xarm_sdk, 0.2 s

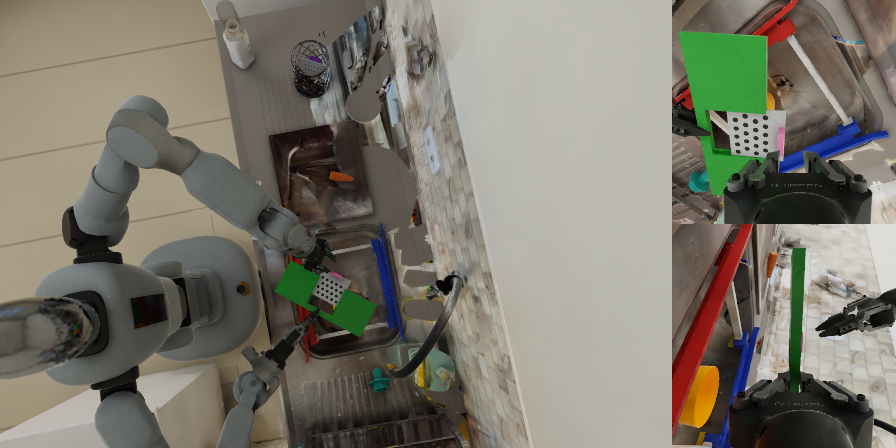R 473 -102 106, 79 61 2, -9 9 99, 12. L 540 18 160, 35 -36 -87, 59 80 -9, 29. Camera 537 16 1456, 3 9 -100, 98 -19 1
right.set_servo_cartesian([472.5, -102.0, 105.9, 88.9, 7.4, 127.7])
right.set_gripper_position(100)
left.set_servo_cartesian([539.9, 18.1, 159.7, -174.2, 29.5, 146.4])
left.set_gripper_position(244)

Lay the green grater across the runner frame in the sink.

right.set_servo_cartesian([471.7, -102.0, 108.7, 88.6, 7.2, 127.6])
right.set_gripper_position(0)
left.set_servo_cartesian([536.9, 11.7, 158.2, -176.7, 28.6, 144.7])
left.set_gripper_position(232)
